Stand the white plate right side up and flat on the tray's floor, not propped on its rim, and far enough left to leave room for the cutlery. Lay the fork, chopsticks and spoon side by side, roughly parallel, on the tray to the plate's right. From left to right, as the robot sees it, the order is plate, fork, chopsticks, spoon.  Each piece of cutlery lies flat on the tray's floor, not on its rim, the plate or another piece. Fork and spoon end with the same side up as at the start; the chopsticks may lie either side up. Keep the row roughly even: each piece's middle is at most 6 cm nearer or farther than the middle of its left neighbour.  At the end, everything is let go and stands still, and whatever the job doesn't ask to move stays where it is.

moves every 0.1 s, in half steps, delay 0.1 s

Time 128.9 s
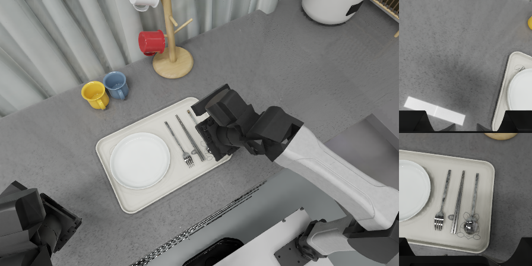C565 R515660316468584543578498562050 L428660267472583549563478574031

hold
hold
hold
hold
hold
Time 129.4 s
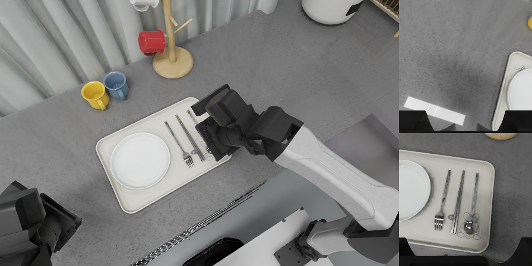C565 R515660316468584543578498562050 L428660267472583549563478574031

done
